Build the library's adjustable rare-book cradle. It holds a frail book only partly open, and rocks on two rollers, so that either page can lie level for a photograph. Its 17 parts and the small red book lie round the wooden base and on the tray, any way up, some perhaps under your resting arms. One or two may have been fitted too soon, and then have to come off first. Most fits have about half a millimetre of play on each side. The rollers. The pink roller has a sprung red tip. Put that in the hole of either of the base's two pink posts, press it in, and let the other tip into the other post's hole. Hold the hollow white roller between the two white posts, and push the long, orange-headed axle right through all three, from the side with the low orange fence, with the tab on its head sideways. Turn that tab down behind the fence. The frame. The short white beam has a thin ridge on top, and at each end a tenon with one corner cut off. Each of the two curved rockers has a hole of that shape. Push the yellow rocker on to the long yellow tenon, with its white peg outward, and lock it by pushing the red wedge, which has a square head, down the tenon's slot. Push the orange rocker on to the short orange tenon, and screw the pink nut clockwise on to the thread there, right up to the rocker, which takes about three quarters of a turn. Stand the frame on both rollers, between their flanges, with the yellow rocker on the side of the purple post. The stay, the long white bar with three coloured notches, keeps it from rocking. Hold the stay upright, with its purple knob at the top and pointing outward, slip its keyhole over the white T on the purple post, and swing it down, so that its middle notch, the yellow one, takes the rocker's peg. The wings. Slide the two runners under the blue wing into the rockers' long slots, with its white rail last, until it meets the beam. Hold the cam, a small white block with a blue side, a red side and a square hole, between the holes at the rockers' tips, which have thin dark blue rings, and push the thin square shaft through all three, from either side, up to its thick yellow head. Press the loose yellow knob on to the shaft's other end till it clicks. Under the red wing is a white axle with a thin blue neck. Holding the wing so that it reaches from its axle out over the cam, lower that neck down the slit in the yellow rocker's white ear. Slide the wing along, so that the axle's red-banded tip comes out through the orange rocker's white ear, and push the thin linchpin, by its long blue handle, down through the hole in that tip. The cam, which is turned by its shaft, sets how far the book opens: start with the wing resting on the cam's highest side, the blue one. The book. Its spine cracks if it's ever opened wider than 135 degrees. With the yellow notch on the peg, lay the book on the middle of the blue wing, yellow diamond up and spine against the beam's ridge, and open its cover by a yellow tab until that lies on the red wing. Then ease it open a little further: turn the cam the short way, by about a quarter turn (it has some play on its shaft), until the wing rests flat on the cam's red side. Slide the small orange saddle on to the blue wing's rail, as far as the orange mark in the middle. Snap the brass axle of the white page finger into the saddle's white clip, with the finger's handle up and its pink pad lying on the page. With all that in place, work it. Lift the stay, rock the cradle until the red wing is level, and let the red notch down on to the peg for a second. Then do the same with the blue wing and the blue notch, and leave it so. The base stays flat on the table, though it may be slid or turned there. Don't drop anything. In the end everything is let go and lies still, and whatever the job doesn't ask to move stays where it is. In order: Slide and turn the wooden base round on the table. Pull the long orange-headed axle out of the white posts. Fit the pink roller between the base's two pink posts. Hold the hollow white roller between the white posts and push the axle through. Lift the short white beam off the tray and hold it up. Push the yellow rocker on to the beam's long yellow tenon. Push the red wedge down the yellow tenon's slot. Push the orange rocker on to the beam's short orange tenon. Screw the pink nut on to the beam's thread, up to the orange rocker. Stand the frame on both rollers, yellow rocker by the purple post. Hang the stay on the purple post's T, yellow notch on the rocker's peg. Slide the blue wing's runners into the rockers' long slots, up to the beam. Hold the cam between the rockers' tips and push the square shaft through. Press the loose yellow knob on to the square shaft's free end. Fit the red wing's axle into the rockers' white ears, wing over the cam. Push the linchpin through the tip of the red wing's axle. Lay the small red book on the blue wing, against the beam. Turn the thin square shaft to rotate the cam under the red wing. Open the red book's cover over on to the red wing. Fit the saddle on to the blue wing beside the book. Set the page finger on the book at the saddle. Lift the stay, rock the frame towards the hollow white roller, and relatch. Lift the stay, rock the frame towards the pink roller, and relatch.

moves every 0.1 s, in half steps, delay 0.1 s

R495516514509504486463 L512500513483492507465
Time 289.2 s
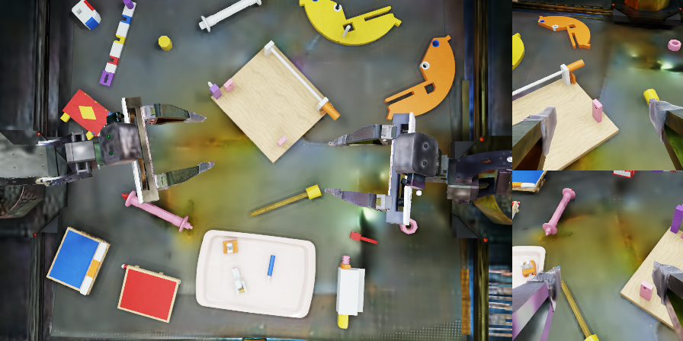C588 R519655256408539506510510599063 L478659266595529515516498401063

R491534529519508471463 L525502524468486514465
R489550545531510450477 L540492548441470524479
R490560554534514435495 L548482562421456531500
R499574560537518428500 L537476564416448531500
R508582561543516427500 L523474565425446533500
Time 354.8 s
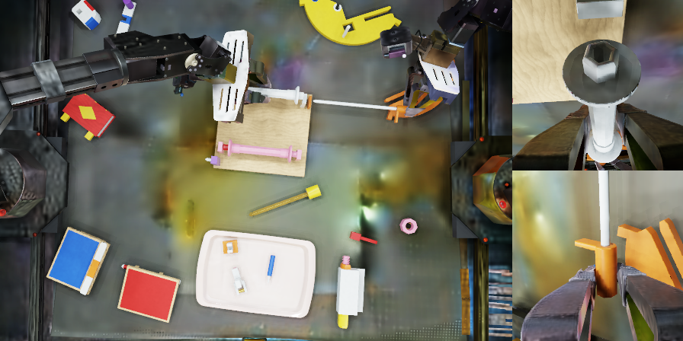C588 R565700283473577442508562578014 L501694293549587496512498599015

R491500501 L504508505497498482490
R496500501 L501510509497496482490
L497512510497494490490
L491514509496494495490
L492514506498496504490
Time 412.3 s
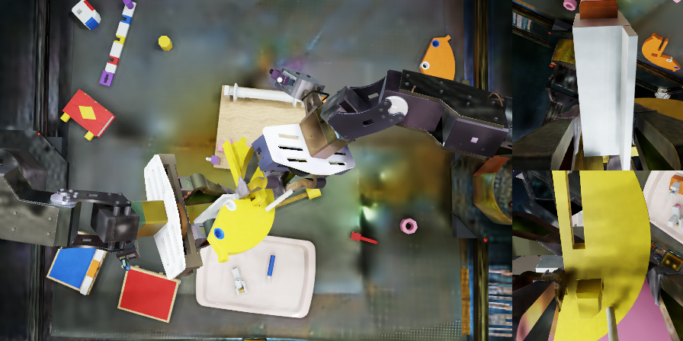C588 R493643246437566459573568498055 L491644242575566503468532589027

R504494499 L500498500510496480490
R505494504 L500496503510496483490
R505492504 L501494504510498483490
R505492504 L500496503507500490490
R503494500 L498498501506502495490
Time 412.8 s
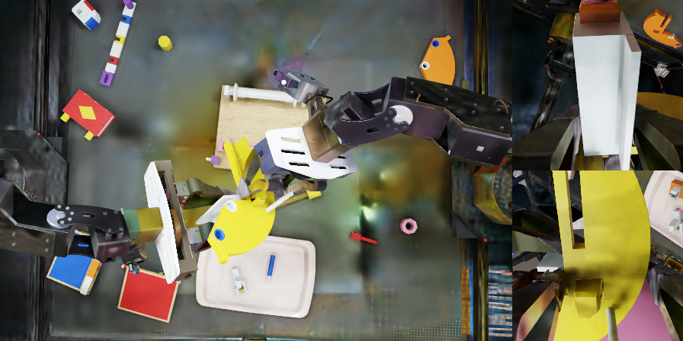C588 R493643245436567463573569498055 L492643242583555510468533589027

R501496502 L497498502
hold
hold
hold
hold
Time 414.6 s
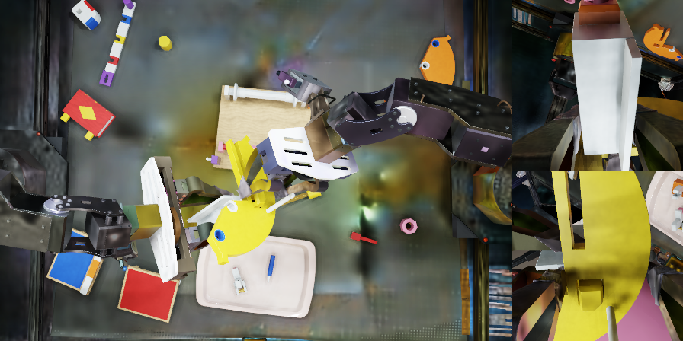C588 R493643245435566463572569497055 L490643241577563505470530591027

L510488507
L509488509
L509488509
L509488506
L508490507
L505492504
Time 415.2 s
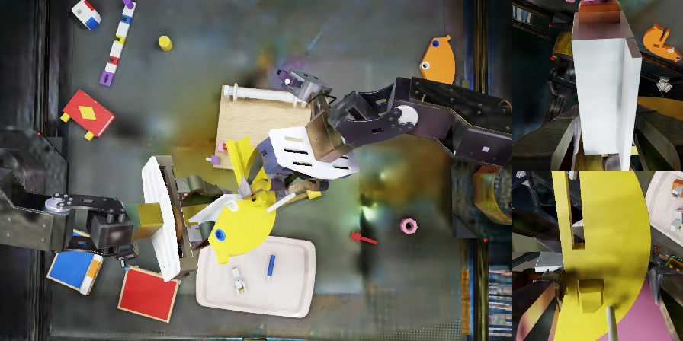C588 R493643246435566463572569497055 L491643242577563505469531590027

L504494502
L501496502
hold
hold
R500500500500500500514
R500500500500500500508
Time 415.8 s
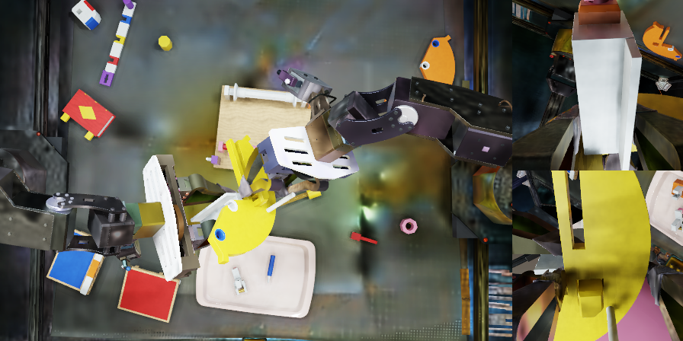C588 R493643246435566463572569497055 L491642242577563505468531590027

R498500501500500500507
hold
hold
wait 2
R518482511
R537464523
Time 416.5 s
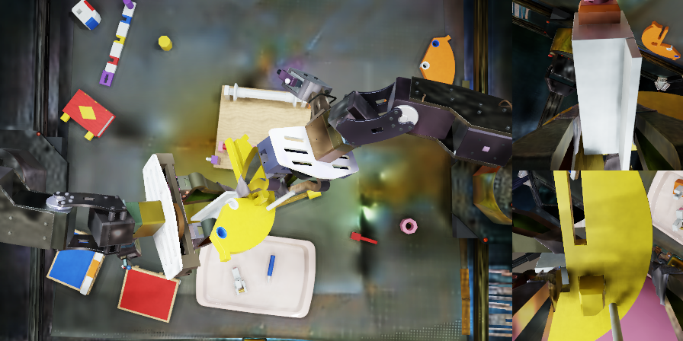C588 R493642245435566463572569497062 L492642242577563506468531589027

R571428522503496498500
R597406514505492496500
R620416491513482491500 L488520494510506510490
R631438476518474484500 L476542488520510520490
R624508459527456473500 L454570484539518536490
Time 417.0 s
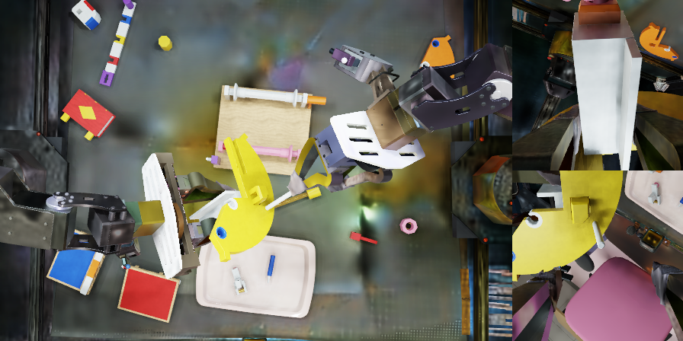C588 R512627246441570461575566506062 L491643243576565507468528591027

R615564451534442465500 L435590483551524547490
R601608446538430460500 L429590490555524549490
R598628448538426457500 L432578498553520545490
R590638461539422454500 L446558505540516535490
R585644470537420453500 L459542505531512525490
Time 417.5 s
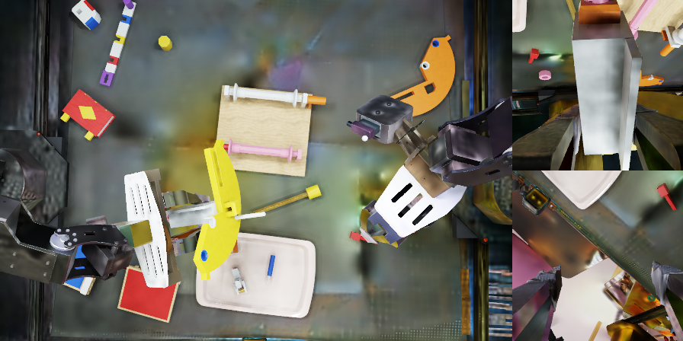C588 R537642235479591464572539557062 L478657240556580522480487597027

R559650476537422456500 L476528508518506514490
R536656478534424458500 L485520503510504510490
R493656478525444467500 L491516501506504508490
R462652476518464477500 L491516501505504506490
R460640480511478485500 L493514500
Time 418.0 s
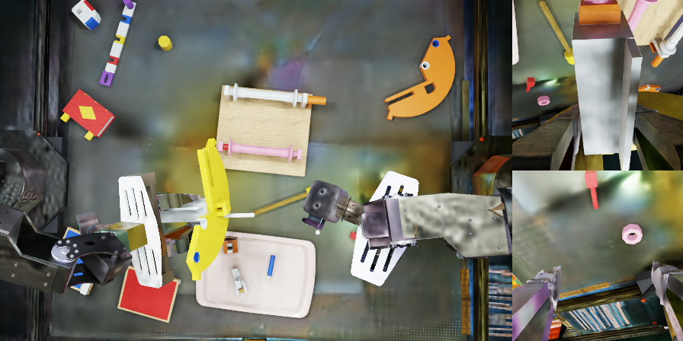C588 R544673229518597487537506593062 L475660241551582527485477596027

R469628481507484490500 L494512502
R486598488504490495500 L494510499
R504572495502494496500 L496508501
R514544499 L497506500
R517526500504498495500
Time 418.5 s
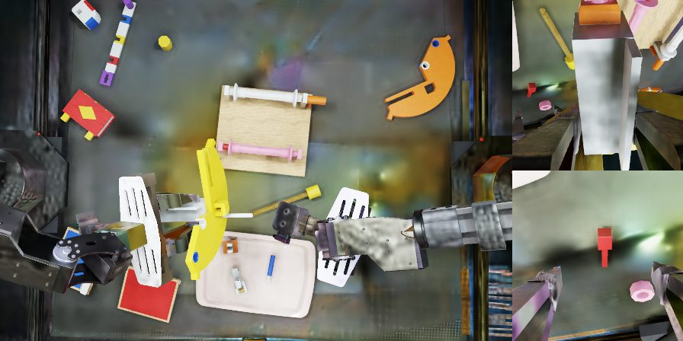C588 R538694226522597492529502596062 L474661241550582528486476596027

R517516500504498495500
R517514500502498493500
R516512501501500494500
R516512501
R511510502
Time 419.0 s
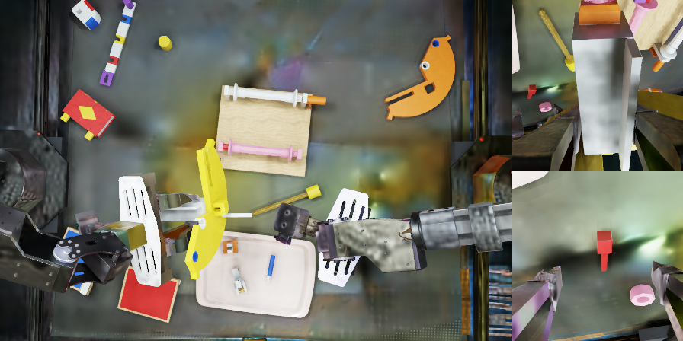C588 R539696226523597493528501596062 L474661241550582528486476596027

R506506501
hold
hold
hold
hold
R508524497500500500473
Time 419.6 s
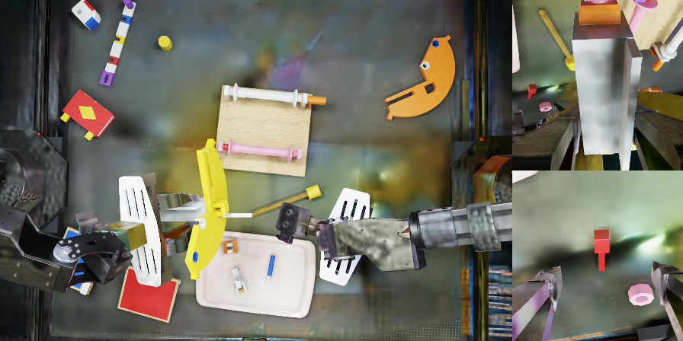C588 R540697226524597493528500596062 L474661241550582528487476596027

R515546494500502500473
R517554493500502500485
R514550495
R509538496
R508528497
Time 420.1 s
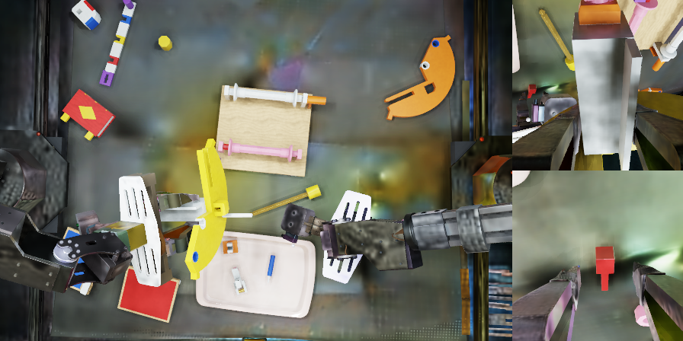C588 R542706225524597493529500596036 L474661241550582528487476596027

R506518498
R504512499
R503506500
hold
hold
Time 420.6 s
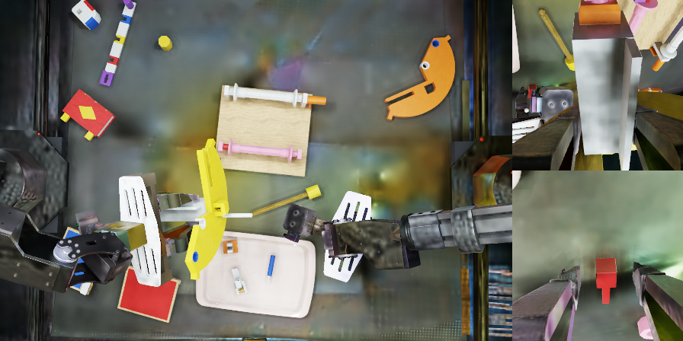C588 R543709225524597493530500596036 L474661241550582528487476596027

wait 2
R500502500500500500464
R502502499499500498464
R500500500500500500479
R500500500502500499487
R500500500502500499487
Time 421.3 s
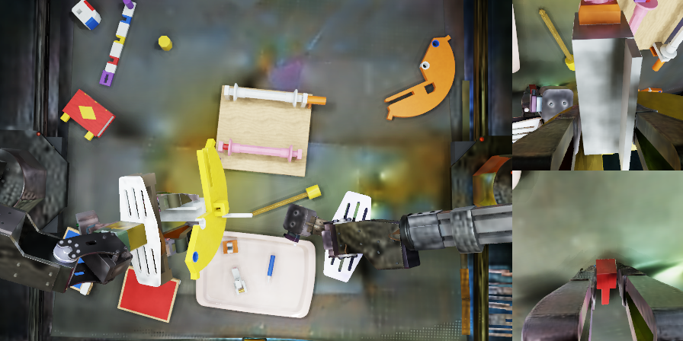C588 R543709225524597493530500596013 L474661241550582528487476596027

R500500500500498500487
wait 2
R496470501
R493442500
R447406509500490527490
R403384516502480553490
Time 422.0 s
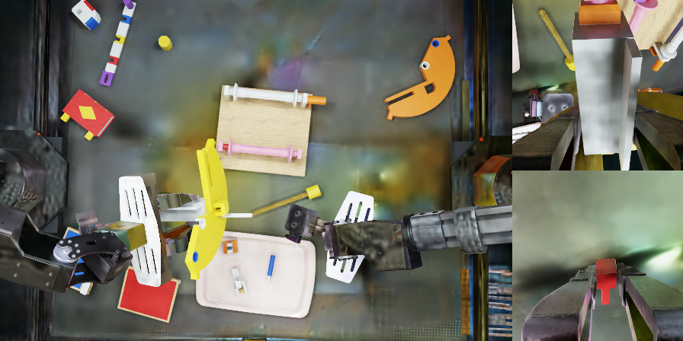C588 R544705225526596494528499596013 L474661241550582528487476596027

R378372523504472569490
R373370526504470574490
R377364528509472573490
R381356530512474573490
R387348528513476572490
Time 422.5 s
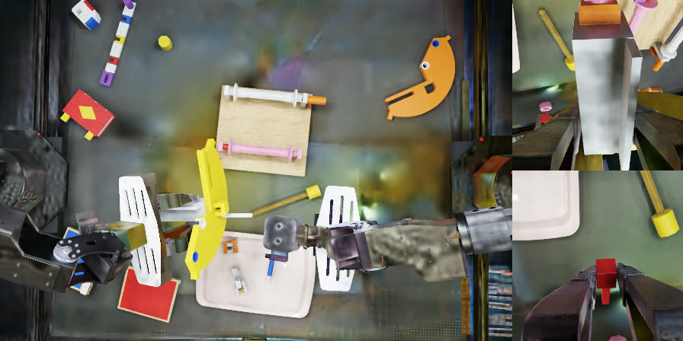C588 R520681230481598498506503600014 L474661241550582528487476596027

R391342527514476569490
R393342526516478565490
R393340526517482564490
R377362521515486558490
R362384514515488551490
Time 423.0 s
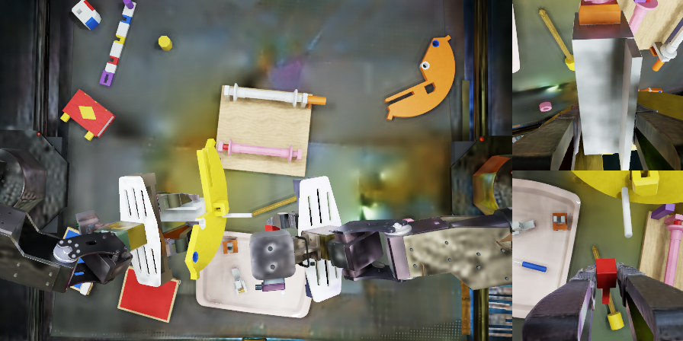C588 R497652234439580501488489599014 L474661241550582528487476596027

R366436516513492538490
R380476519510494530490
R429498522505498521490
R474504522502500513490
R495498516500500507490
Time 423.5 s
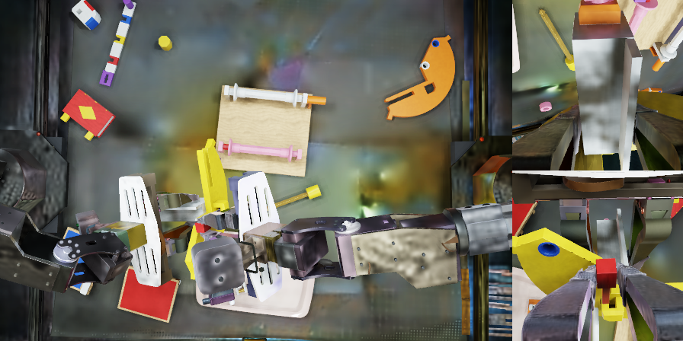C588 R475645235424565502485479596013 L474661241550582528487476596027

R499496513
R498486511
R498486511
R498486511
R498484511499502506490
R498488511
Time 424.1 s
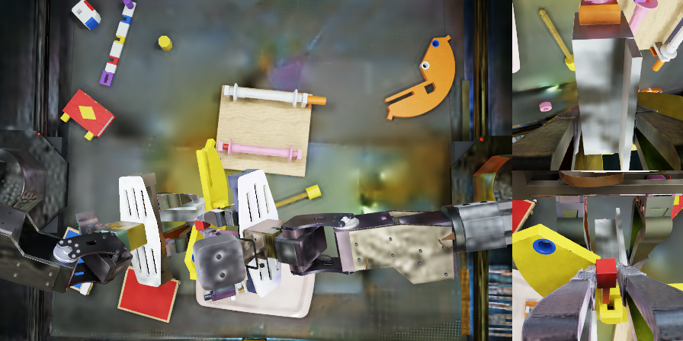C588 R474647236423564502485478596014 L474661241550582528487476596027

R500488510
R500488507
R501490502
R502494499
R500498497
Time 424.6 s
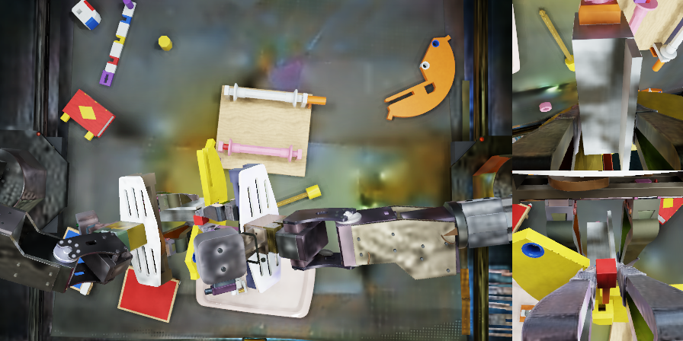C588 R474646237422563503486478596014 L474661241550582528487476596027

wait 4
R500504497
R501510492498500501490
R501506492
R502506493
R504506495
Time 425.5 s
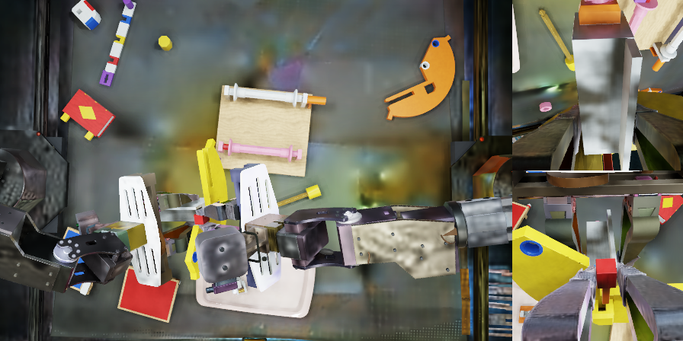C588 R474646238422562503486478597014 L474661241550582528487476596027

R502508496
R502504496
R501502494
R500504497
R500504497
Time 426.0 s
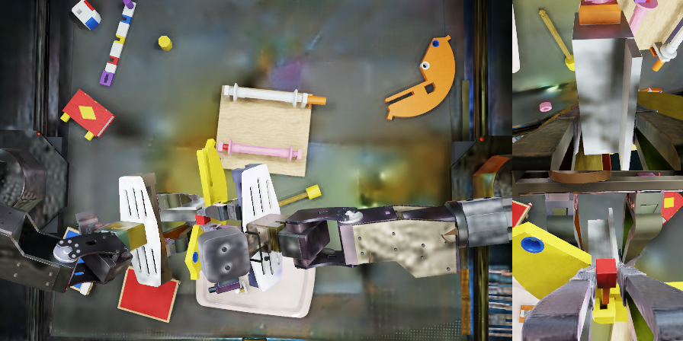C588 R474647238421562503486478597014 L474661241550582528487476596027

hold
R500504497
hold
hold
hold
R500504497
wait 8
R500504500
R501506502
R501508502
R501506502
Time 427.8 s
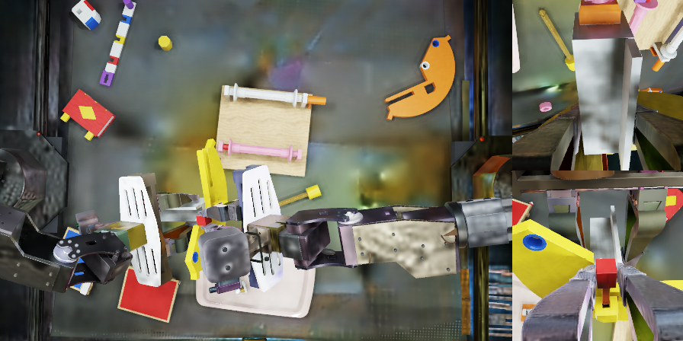C588 R475648237422562503486478597014 L474661241550582528487476596027

R501506502
R501508504
R501506504
R501506502
R499502506
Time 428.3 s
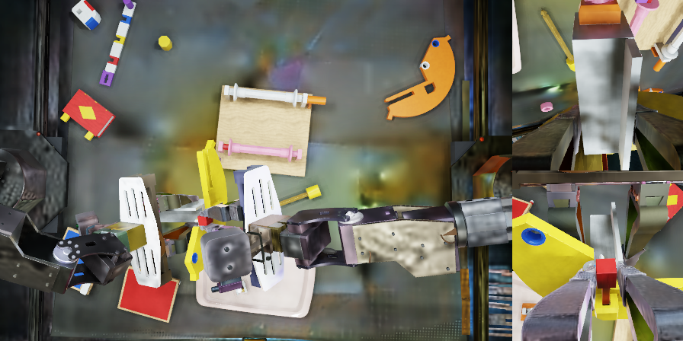C588 R475649237422562502486478597014 L474661241550582527487476596027

R501502504
hold
R501508504
R505516506502502499490
R507520510
R507524510
R507520510
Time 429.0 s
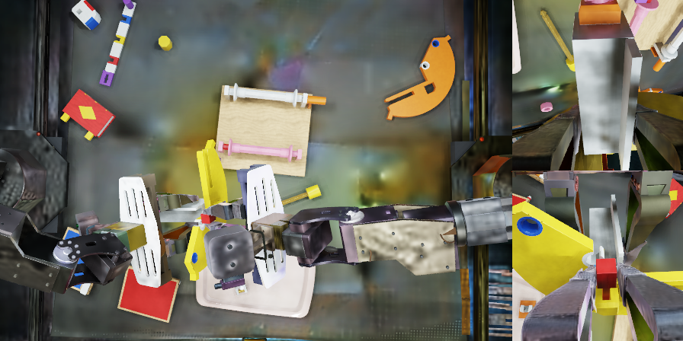C588 R476651238422562503486478597014 L474661241550582528487476596027

R506520508
R506518508
R506518508
R506518508
R506520508
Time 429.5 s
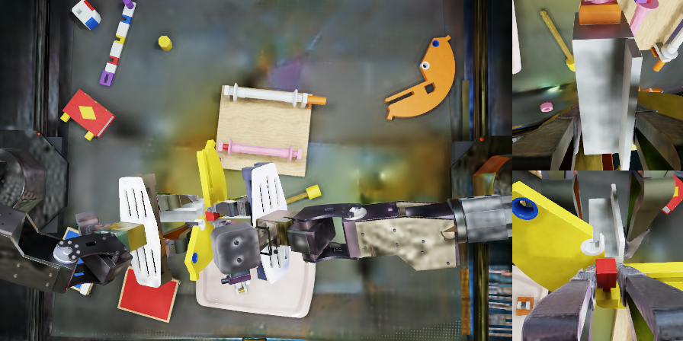C588 R477654238421561503486478597014 L474661241550582528487476596027

R506518508
R503514508
R503514508
R503514508
R505514506
R505514506
R505514506
R504514505
R504514505
R504512505
R504512505
R504512505
R504512505
R504512505
R504512505
R504512505
R504512505
R502512503
R502510503
R501504502499500498521
R500500497500500500521
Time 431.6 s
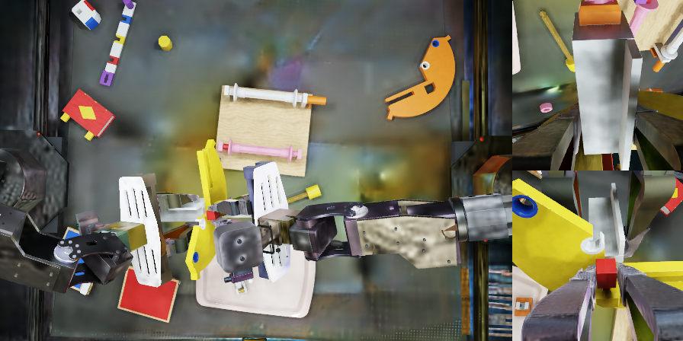C588 R478654239421561503486478597016 L474661241550582528487476596027

R499498496500500500515
R494488495
R492486493
R492486493
R491484494501498504500
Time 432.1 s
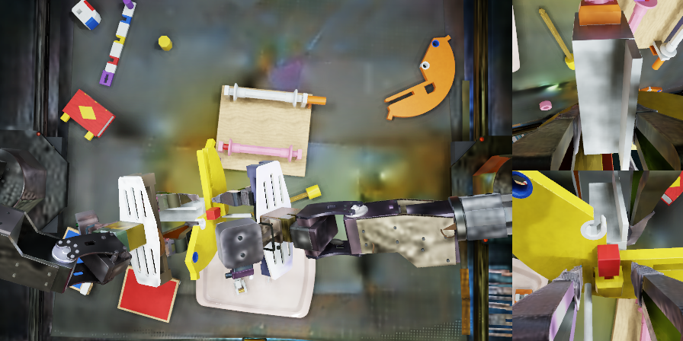C588 R479656239423563504487478597033 L474661241550582528487476596027

R492486493
R492486493
R491486491
R492488493
R495492496
R496494498
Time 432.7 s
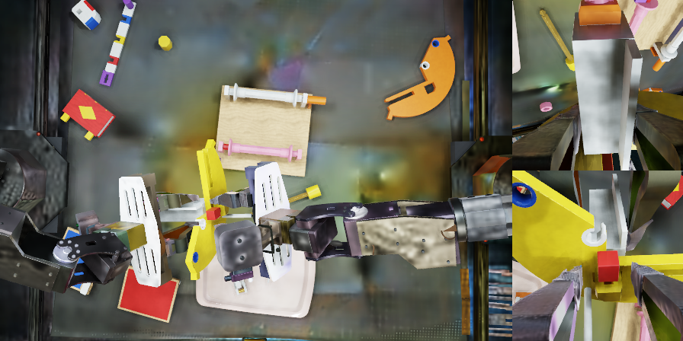C588 R478655239422562504486477596033 L474661241550582528487476596027

hold
hold
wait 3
R522484503
R545468507499502498500
R568468559485528493500
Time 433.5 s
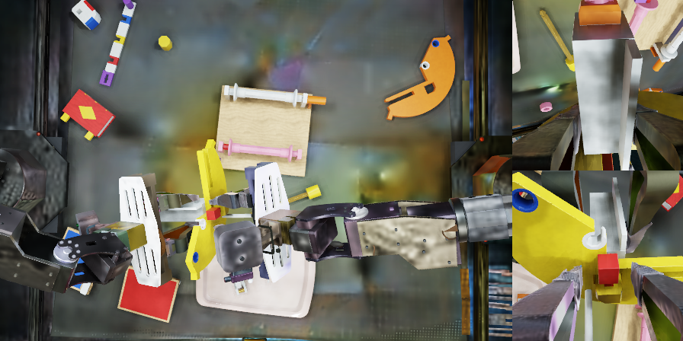C588 R479654239422562503487478597033 L474661241550582528487476596027

R581480607472554486500
R588496644464574482500 L494500505489486498490
R593508658461580481500 L487504509476472495490
R600514647460584482500 L480506517458450493490
R609516639457586482500 L472510523445434493490
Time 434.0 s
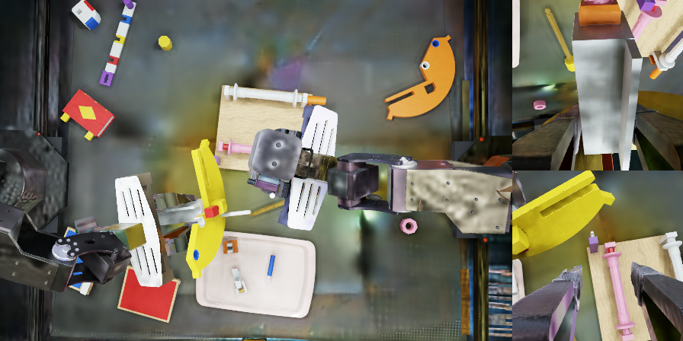C588 R495650262433572520529501596033 L473661241549584525475486596027

R617522623457588485500 L468512524438428493490
R624530612457590485500 L467510519437426492490
R630540596459590488500 L471508514438426493490
R633546584457590489500 L475506511436424494490
R634556568460590490500 L488506507436424494490
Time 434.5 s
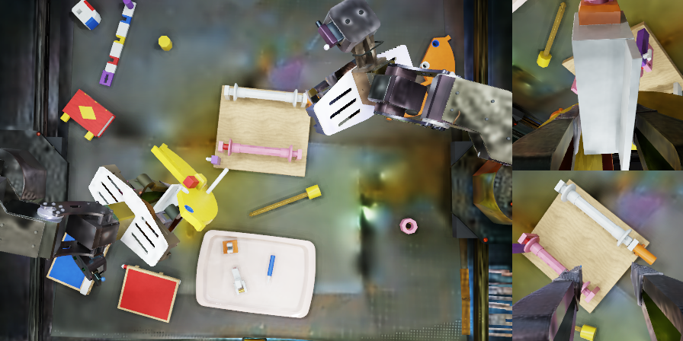C588 R519656288459586529583523550033 L467662245544589511428528563027

R636564557460592490500 L498506504436424494490
R635574542463592490500 L511506505435424496490
R636580530463594490500 L522504506435424496490
R635584515466594490500 L537502510436424497490
R635588505466592490500 L548498512436424494490
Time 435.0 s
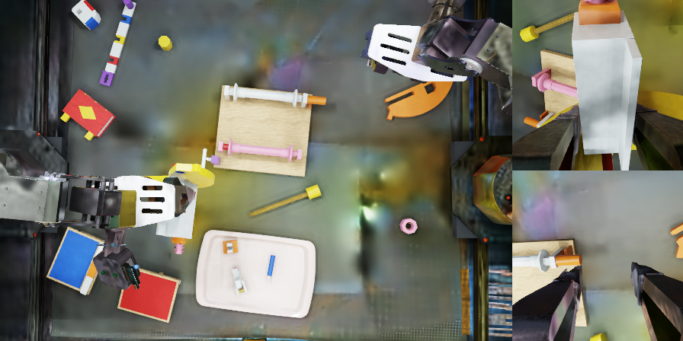C588 R546670300482596523594523475033 L469664246545589495411545493027

R633588489467592489500 L563494518436422494490
R632588478467594489500 L572496524436422494490
R617586467470586490500 L582498534436420494490
R603584462473578490500 L587498541438420493490
R566572469482548493500 L589500551438420493490
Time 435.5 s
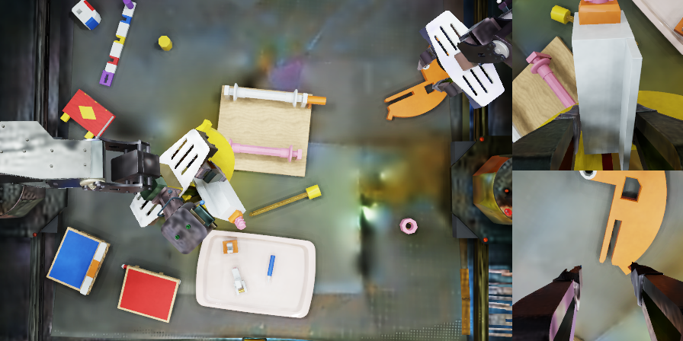C588 R571687298497600507554507416033 L483665250554583484438526426027

R538564477488522494500 L588500559437422492490
R521544482491506494500 L579500564444428491490
R518528484494504495500 L567500565450434492490
R517518485494502495500 L551498552462452493490
R517516485494502495500 L537494540472464493490
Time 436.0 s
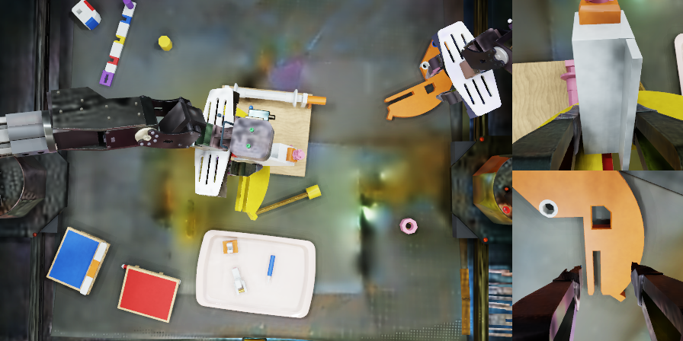C588 R576695297499600503541503409033 L499667262564575484488490401027

R517514485494502495500 L522490523485480493490
R517514485494502495500 L513488511494490495490
R513510491495502496500 L508486507498496494490
R509506496 L505484506499496496490
R506502498 L504486505
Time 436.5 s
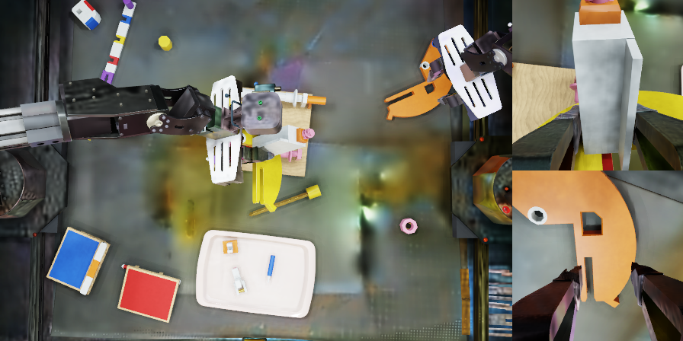C588 R578697295500600501540501408033 L502668265567573485499481402027

R503502498 L505486504
L505488504
L502490503
L501490502
L500492503
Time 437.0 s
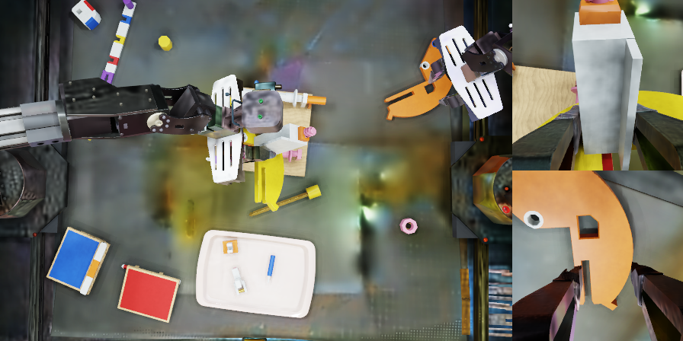C588 R578697295501600500540500408033 L502667265568572486500481402027

L500494503
L500496503
hold
hold
hold
R500500500500500500529
